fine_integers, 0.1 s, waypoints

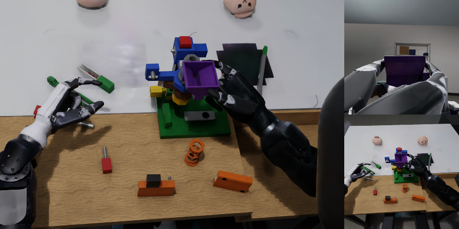R 454 6 264, -7 87 49, 100 5 6, 58, tips -3 86 171, -5 160 186, -16 93 120, -33 96 122, -55 97 120. L 488 216 161, 9 -100 3, 98 9 16, 37, tips -1 108 159, -1 167 168, 8 104 106, 27 105 107, 46 109 110. Camera 3 195 849, 53 -16 -83, -9 -99 13
45376,630,26375,-7588,-8811,-13899,5764,-323,8559,17090,-545,16017,18591,-1550,9309,11996,-3332,9556,12216,-5476,9665,11958,48824,21577,16110,11966,11152,-10378,3701,-52,10787,15898,-62,16732,16766,837,10370,10617,2707,10480,10686,4570,10907,10954

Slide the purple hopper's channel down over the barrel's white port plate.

45770,700,24918,-8043,-8741,-13819,1276,-308,8535,17097,-543,15977,18596,-1550,9309,11995,-3332,9556,12216,-5475,9666,11957,48873,21599,16183,12021,11156,-10459,4128,-38,10936,15855,-56,16623,16772,837,10370,10616,2707,10480,10686,4570,10907,10954
